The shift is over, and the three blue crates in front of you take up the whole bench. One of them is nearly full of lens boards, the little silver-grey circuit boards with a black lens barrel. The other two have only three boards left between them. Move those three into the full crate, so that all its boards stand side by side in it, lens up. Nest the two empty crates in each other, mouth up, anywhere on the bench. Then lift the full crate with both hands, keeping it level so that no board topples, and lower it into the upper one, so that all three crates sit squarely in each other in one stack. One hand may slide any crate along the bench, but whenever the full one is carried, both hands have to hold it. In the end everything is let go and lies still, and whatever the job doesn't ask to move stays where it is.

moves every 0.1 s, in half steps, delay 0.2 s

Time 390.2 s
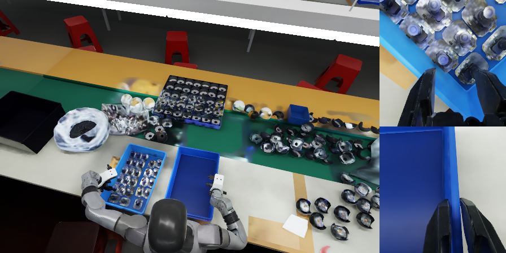C552 R544759360512564575598502482011e560731287 L402757350528595514552497415038e414701305

R549502505499506492490 L501494536520462478500
R547502506499506492490 L501494536522462478500
R549502504499506492490 L500492538524462478500
R551502503497506492490 L501492536526464479500
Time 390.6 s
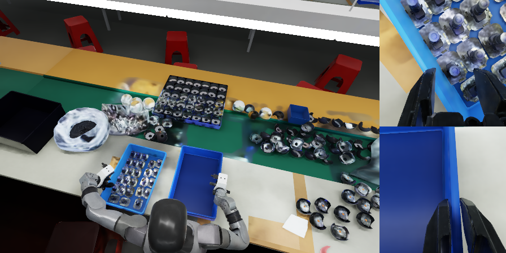C552 R549759361513564576598502481011e561729286 L401757354533590530570498429038e414703305

R551502503497506492490 L501492536528466479500
R551502505497506492490 L503490536530468481500
R549502504499506494490 L501488536531468483500
R540502502499506492490 L505486528523478488500
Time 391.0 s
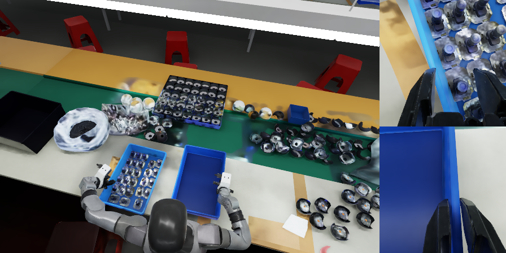C552 R553759362513565575598502481011e563728286 L400758359534581548584498445038e413704303

R540500502499506492490 L505488528523480488500
R540500502499506492490 L501488528523480490500
R542500500497506492490 L500490526521480490500
R540500500499506492490 L500488526519484492500
